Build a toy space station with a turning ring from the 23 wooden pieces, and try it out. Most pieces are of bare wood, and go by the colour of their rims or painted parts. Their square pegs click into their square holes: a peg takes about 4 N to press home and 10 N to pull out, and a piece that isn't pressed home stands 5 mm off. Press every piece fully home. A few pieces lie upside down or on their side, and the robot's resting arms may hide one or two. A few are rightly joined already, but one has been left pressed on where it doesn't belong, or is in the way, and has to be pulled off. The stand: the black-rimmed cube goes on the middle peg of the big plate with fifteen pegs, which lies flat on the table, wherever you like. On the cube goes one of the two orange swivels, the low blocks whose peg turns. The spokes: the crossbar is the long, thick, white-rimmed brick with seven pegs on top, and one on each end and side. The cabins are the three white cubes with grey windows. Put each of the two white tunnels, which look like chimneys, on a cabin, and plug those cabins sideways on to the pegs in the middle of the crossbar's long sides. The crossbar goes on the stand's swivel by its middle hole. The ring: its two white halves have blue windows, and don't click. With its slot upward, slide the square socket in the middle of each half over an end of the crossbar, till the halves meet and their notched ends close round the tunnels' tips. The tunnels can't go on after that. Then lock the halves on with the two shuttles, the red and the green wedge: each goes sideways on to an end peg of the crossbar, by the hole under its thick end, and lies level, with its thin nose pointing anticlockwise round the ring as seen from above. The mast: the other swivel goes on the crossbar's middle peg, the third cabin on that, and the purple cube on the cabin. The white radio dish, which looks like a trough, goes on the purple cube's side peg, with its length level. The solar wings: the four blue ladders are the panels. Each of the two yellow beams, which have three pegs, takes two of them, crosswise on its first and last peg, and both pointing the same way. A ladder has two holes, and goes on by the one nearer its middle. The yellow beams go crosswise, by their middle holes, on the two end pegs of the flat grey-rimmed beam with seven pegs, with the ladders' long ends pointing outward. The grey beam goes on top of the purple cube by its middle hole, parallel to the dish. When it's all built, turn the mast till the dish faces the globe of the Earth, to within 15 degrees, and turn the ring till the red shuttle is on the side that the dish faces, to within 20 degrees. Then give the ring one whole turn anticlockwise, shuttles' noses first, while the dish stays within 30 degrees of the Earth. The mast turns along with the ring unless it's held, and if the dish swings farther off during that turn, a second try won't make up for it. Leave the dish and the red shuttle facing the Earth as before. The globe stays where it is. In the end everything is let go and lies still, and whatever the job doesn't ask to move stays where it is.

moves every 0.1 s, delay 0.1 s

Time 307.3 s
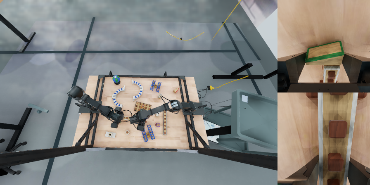C565 R509759293501600499518501598031 L456759298533594495517499599063

R502503500 L489504503501500503490
R502502500 L491504503
R502502499 L492504503
R502502499 L491504503
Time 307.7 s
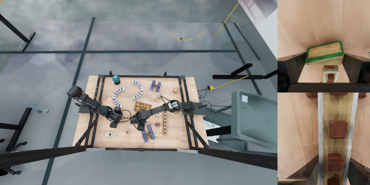C565 R509759293501600499518501598031 L454759299532595495516499599063

R501502500 L490504503
L491504503
R502502499 L493504503
L494504503
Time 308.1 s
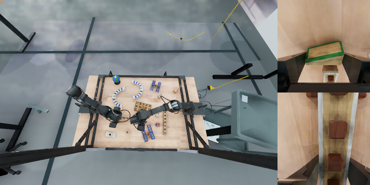C565 R509759293501600499518501598031 L453759299532595495517499599063

R501502500 L494504502
R501502500 L495504502
R501502500 L495504502
R501502500 L495504502
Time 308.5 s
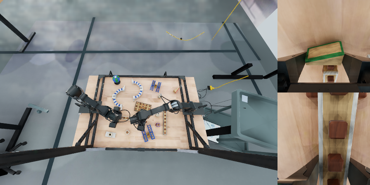C565 R509759293502600499518501598031 L453759299532595495516499599063

R501502499 L495504502
R501502499 L495504503
L495504503
R496499502500500502490 L495502501500500501490
R492497503500501504490 L495500501500500499490
R494498503500501502507 L496499501500500498490
R496499501 L498497500500500498490
